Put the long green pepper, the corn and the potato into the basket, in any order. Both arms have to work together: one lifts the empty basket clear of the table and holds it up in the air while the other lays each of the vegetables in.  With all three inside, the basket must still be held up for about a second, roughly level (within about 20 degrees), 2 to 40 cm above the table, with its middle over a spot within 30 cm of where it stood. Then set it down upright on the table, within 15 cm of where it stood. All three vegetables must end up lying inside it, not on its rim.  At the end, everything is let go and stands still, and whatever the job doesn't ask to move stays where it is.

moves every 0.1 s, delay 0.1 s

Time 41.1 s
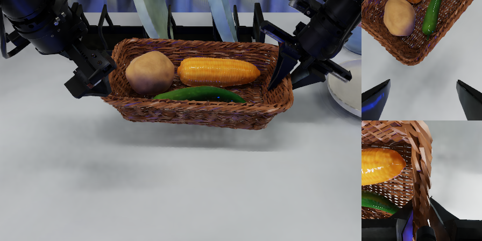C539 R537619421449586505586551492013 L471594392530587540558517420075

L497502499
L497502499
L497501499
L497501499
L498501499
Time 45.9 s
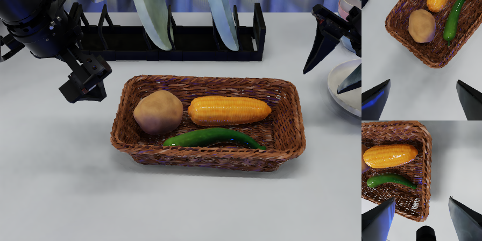C539 R551607410449586505585552492060 L470595391528587540558518420075

hold
hold
hold
hold
hold
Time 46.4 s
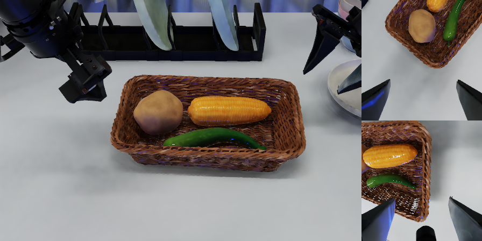C539 R552607410449586505585551492060 L470595391528587540558518420075

done
